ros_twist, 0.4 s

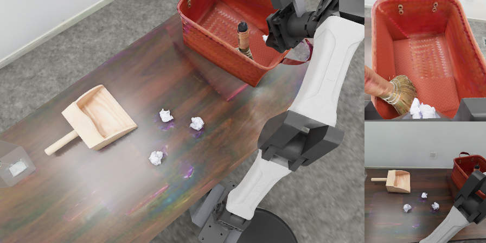R 476 156 180, 22 63 -75, 97 -23 8, 37. Camera 13 162 757, 21 13 -97, 55 -84 0

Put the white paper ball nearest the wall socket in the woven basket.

twist: {linear: {x: 0.080, y: 0.040, z: -0.078}, angular: {x: 0.01, y: -0.07, z: -0.09}}
gripper: {position: 0.031}
